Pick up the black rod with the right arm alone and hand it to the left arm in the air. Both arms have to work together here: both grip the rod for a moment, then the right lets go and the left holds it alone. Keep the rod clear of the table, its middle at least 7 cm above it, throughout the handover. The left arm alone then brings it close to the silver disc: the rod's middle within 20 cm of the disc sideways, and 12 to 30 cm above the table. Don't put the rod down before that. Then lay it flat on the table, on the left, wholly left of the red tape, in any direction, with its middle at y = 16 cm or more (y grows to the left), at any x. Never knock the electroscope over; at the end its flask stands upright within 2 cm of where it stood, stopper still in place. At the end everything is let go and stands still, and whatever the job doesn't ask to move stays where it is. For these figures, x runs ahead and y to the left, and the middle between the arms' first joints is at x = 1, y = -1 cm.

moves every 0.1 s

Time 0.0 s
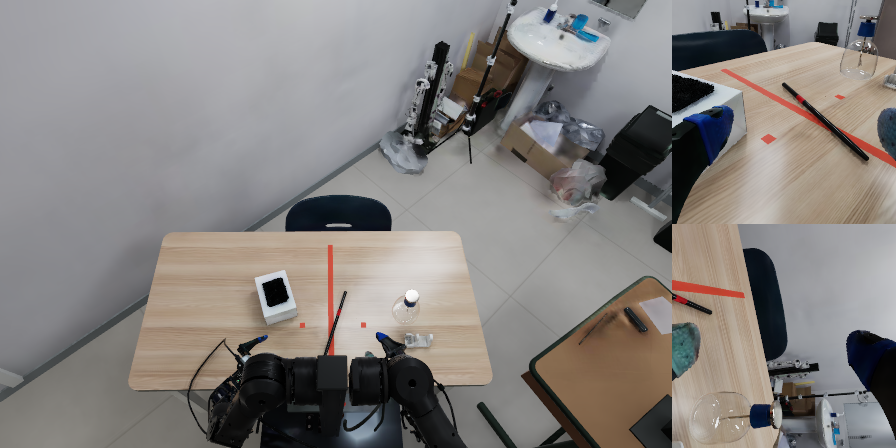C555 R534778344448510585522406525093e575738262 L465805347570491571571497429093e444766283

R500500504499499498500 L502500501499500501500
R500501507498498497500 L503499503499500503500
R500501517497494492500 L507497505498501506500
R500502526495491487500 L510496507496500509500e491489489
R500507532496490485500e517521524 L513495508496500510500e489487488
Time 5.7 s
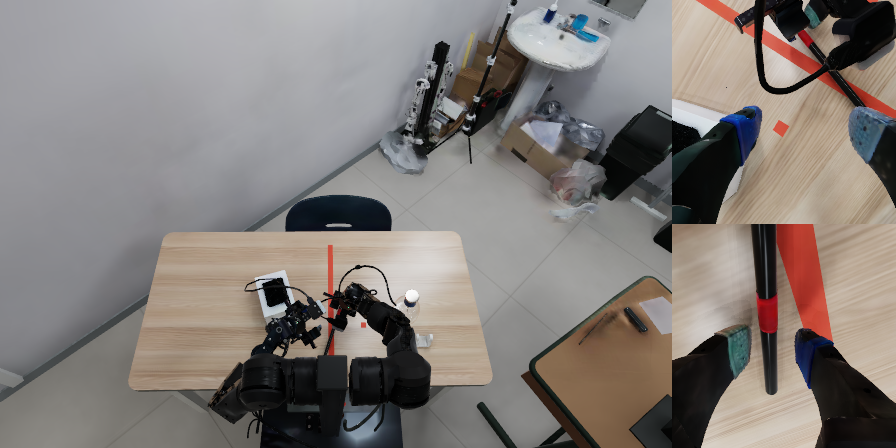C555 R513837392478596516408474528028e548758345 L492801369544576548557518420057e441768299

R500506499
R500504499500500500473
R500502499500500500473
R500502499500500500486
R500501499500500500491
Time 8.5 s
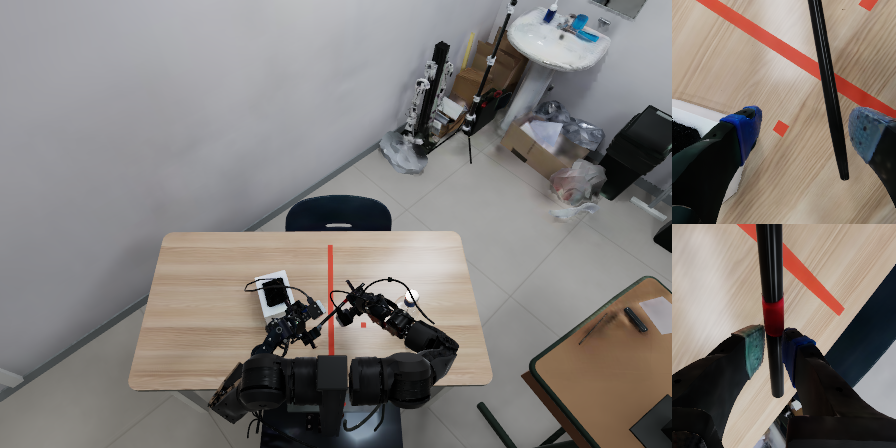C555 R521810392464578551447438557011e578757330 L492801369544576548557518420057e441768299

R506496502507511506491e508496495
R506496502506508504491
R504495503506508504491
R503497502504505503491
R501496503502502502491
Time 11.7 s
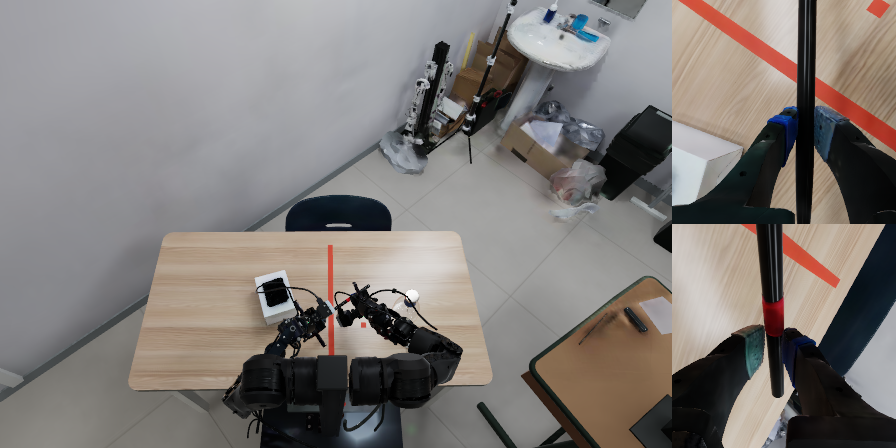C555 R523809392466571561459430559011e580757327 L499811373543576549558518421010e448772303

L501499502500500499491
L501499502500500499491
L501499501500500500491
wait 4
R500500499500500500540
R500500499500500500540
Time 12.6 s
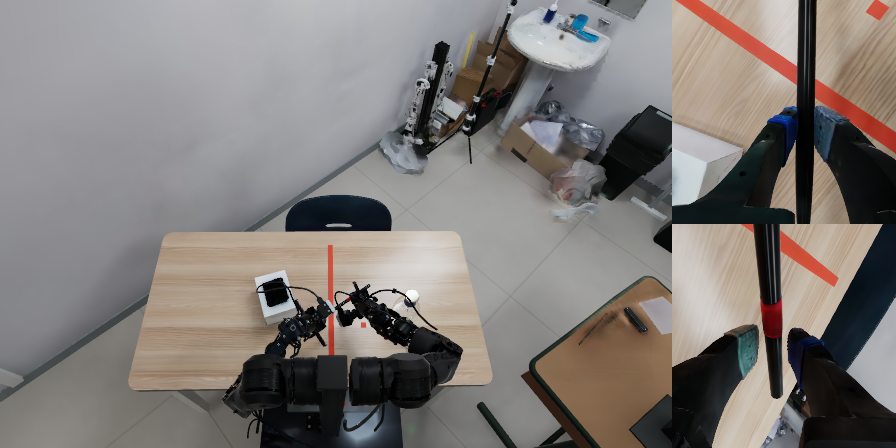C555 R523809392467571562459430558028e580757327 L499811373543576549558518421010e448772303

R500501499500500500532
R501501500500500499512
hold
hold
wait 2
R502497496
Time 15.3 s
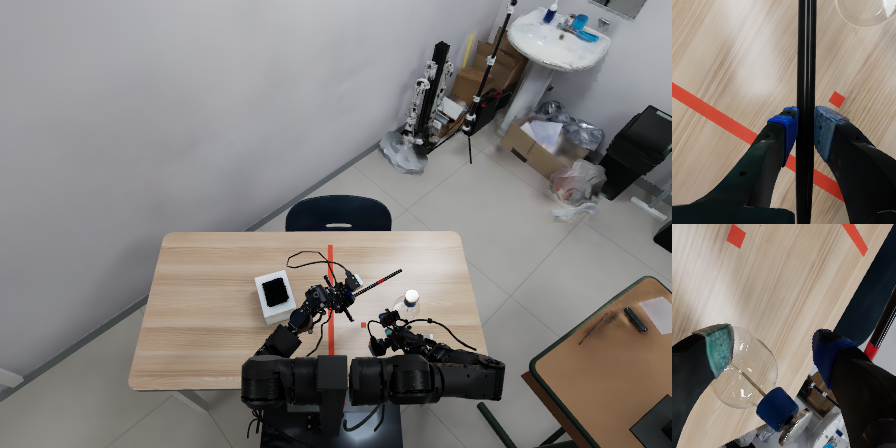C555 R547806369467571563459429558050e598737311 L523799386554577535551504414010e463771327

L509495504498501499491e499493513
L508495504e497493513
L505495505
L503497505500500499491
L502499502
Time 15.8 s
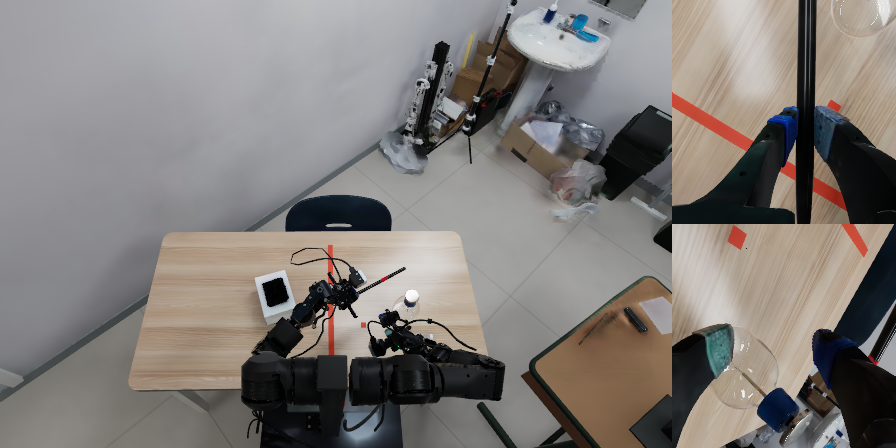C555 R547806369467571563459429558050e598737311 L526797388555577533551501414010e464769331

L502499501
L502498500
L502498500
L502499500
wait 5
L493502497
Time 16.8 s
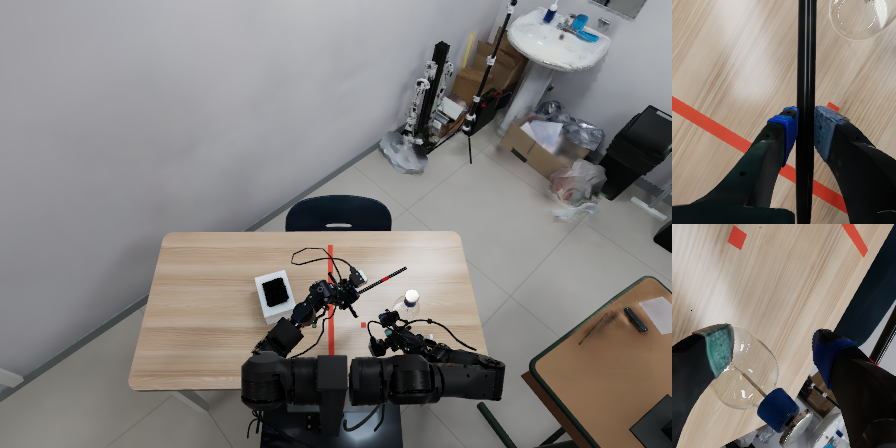C555 R547806369467571563459429558050e598737311 L526797388555577533550501413010e463769331

L486505494
L474510489
L466515485
L461517484
L471514488
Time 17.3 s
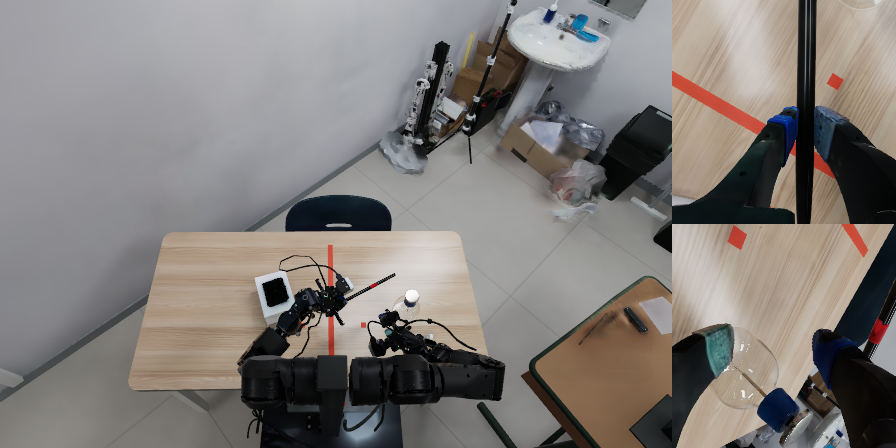C555 R547806369467571563459429558050e598737311 L515801383556576533550501413010e454770324

L472514488
L470513486
L462516483
L470513487498499502491
L471513486e475490486
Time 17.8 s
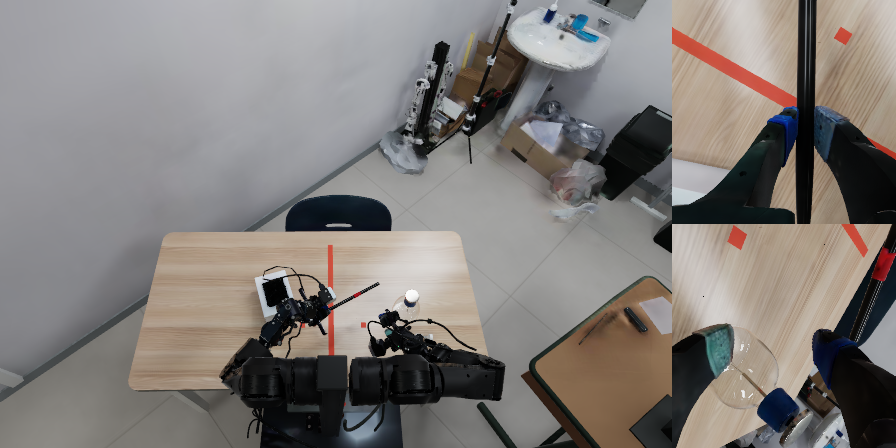C555 R547806369467571563459429558050e598737311 L503805377556576533550500413010e444768315

L469512486e472487485
L461517483499499503491
L470514485499499503491
L471513486
L469513485
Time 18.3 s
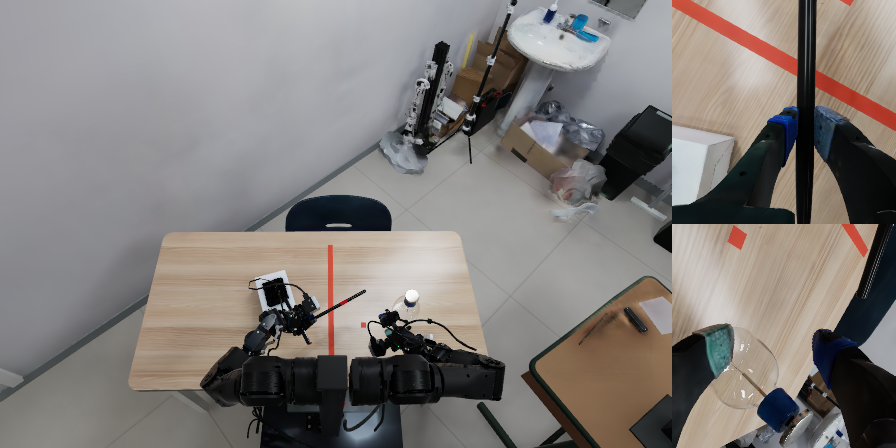C555 R547806369467571563459429558050e598737311 L491809371557575533550500413010e434763308

L461516482e475478486
L470513485498500503491e479481492
L468515485498500504491
L468513485
L461517481498500503491
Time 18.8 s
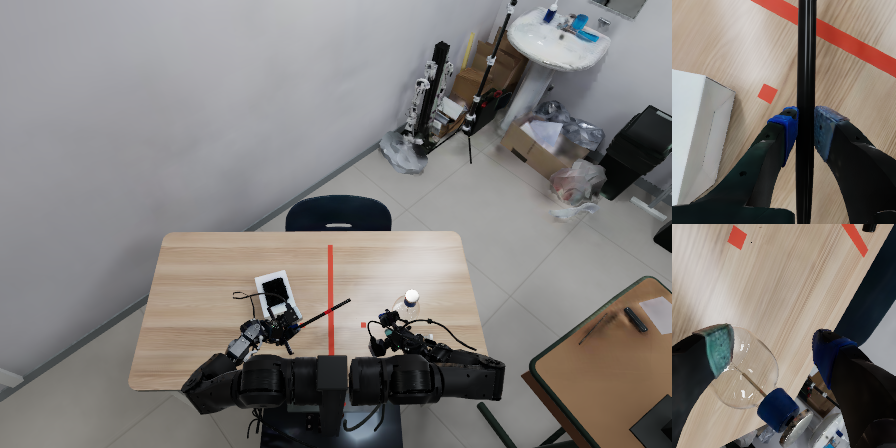C555 R547806369467571563459429558050e598737311 L478814364558575533550500413010e426755303

L470513486498500503491
L470513486498499503491e488482497
L468512485e487480498
L460515482499500503491
L469512487499500503491
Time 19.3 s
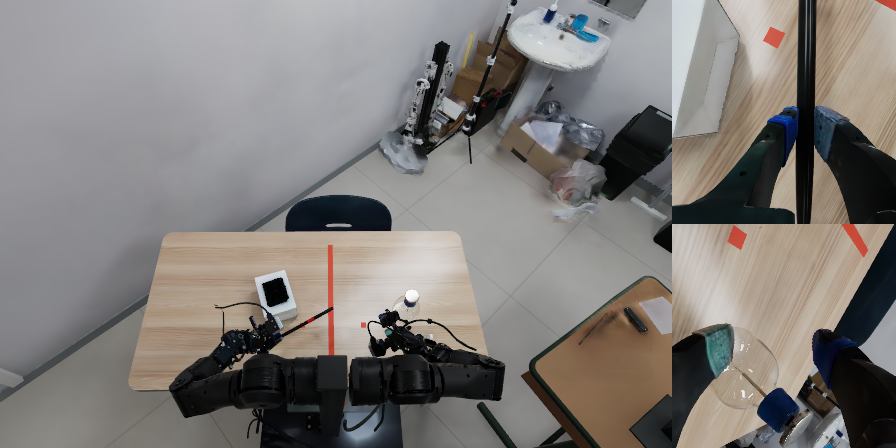C555 R547806369467571563459429558050e598737311 L464819358556575534551501414010e421748301

L471513485498500503491
L469513483
L462515480
L471512484498500502491
L475514486
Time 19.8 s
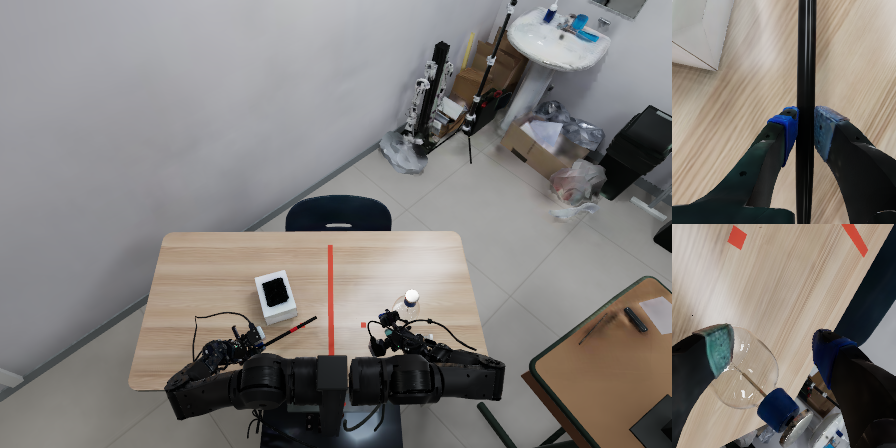C555 R547806369467571563459429558050e598737311 L452823352556576534551501414010e420745299

L476515486e499498505
L476516486e499499506
L485508494
L491509502
L497512501
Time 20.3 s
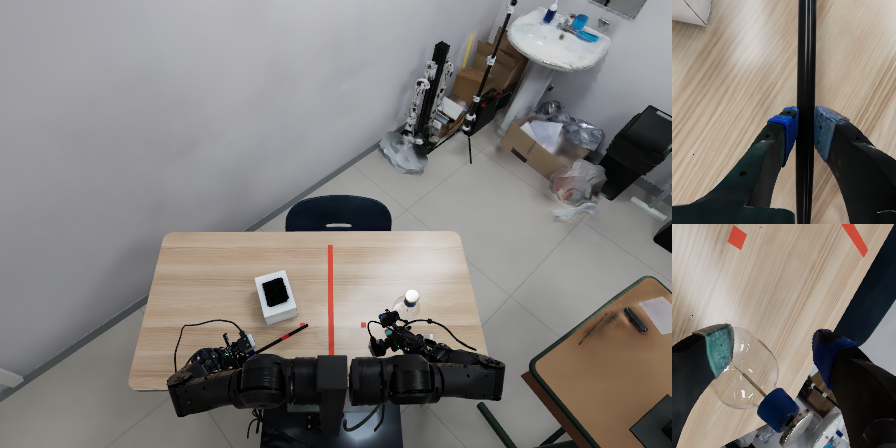C555 R547806369467571563459429558050e598737311 L444830347556576532551500414010e420746301

L500514499
L501510500
L501508501
L500508501
L501508500
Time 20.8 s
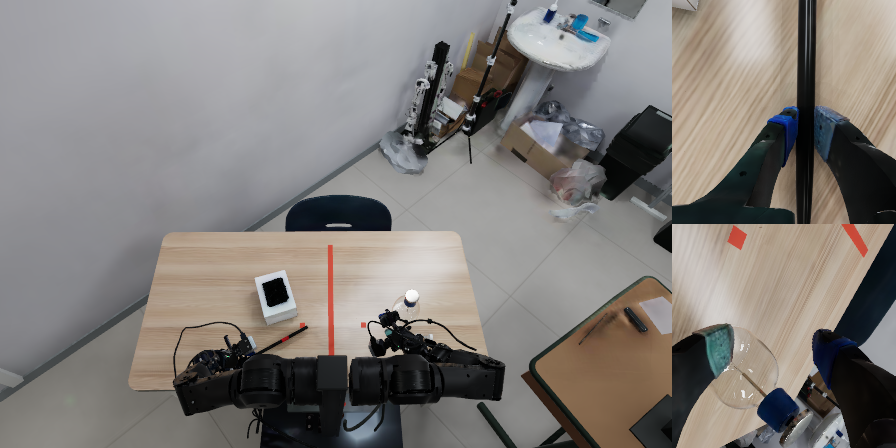C555 R547806369467571563459429558050e598737311 L444834348556576533551500414010e423750303

L500508499e502503508
L500507499e501501508
L499505501
L499502504
hold
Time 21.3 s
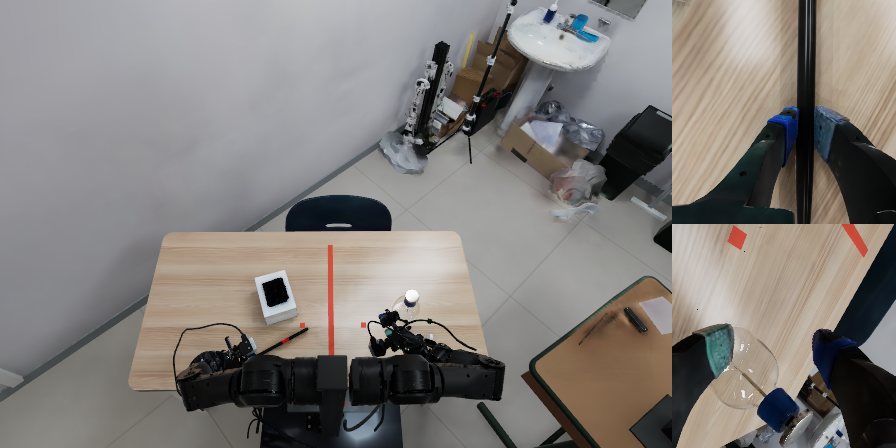C555 R547806369467571563459429558050e598737311 L444837347556576532550499414010e424752305

hold
hold
hold
L500500499500500501533
L500500500500500501533
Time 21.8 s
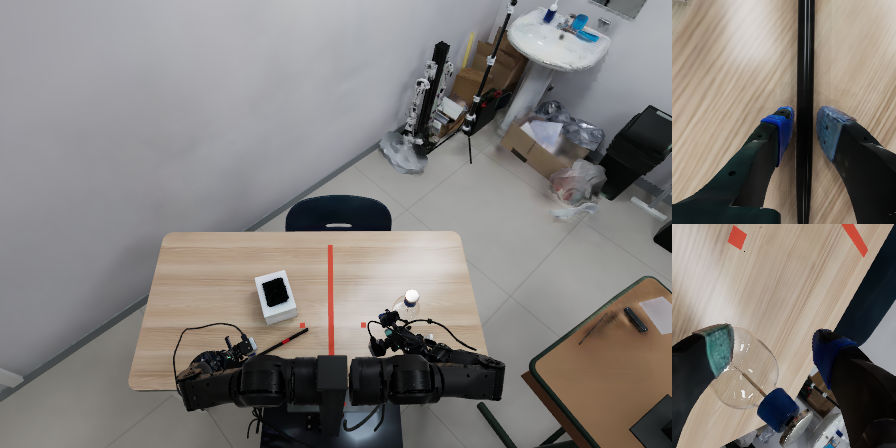C555 R547806369467571563459429558050e598737311 L444837348556577532550500414027e424752305

L499500499500500500525
L498500499500500500506
hold
hold
hold
L499495499
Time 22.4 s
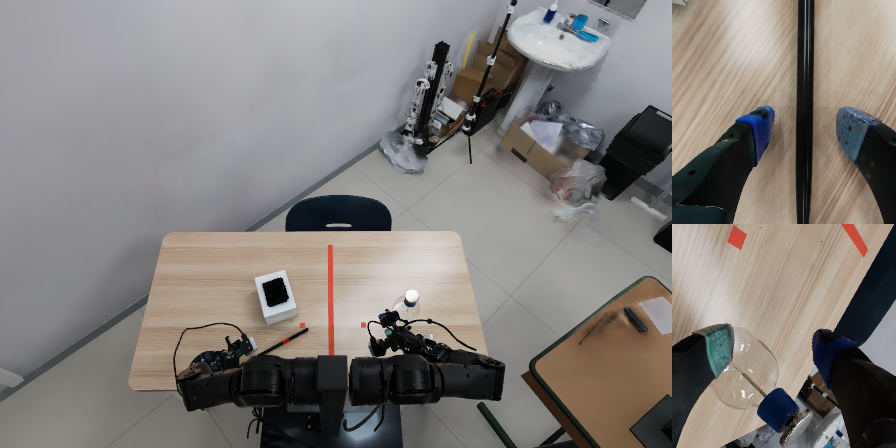C555 R547806369467571563459429558050e598737311 L444836348556576532550500414042e423750305

L497489498
L493472495
L488458494
L486463494
L488475494
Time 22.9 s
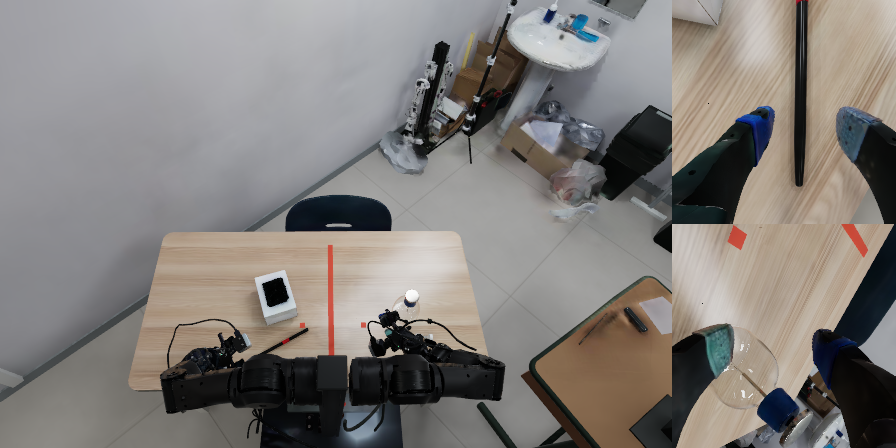C555 R547806369467571563459429558050e598737311 L441823346556576533551500414042e417739302

L494489496
L498496498
hold
hold
hold
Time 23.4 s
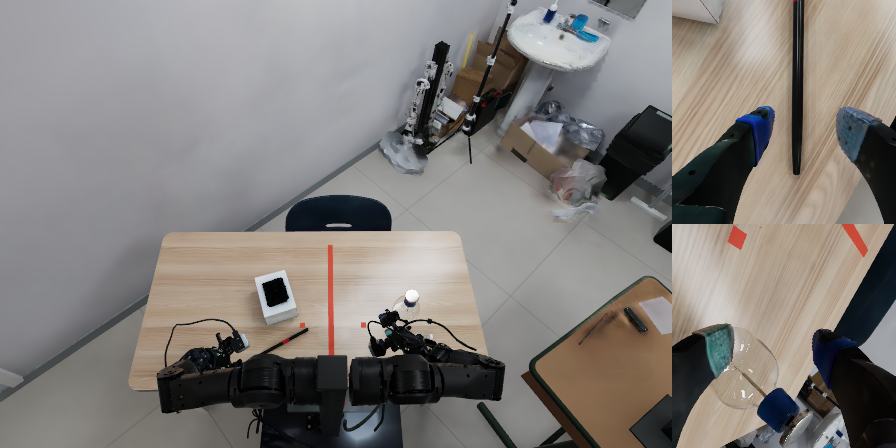C555 R547806369467571563459429558050e598737311 L441821345556577532550500414042e416736301

hold
hold
hold
hold
hold
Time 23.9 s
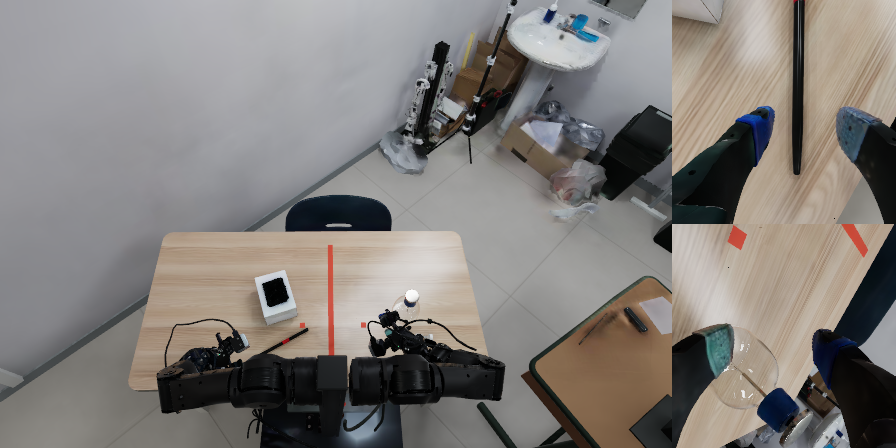C555 R547806369467571563459429558050e598737311 L441821345556577532550500414042e416736301

hold
hold
hold
hold
hold
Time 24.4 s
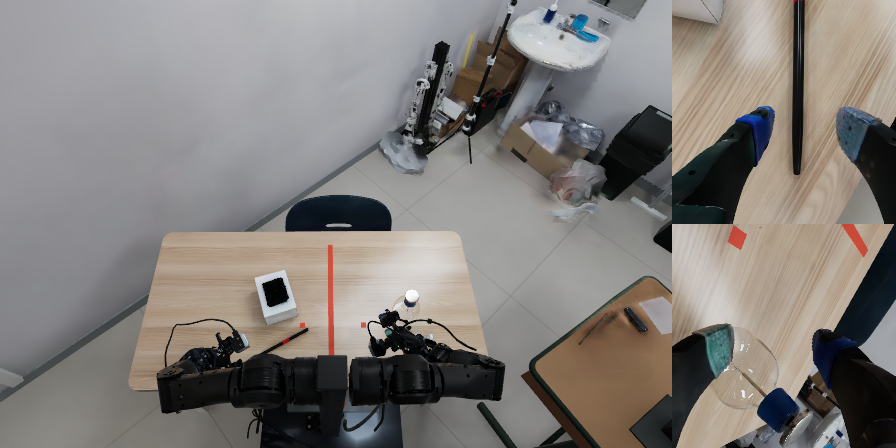C555 R547806369467571563459429558050e598737311 L441821345556577532550500414042e416736301

done
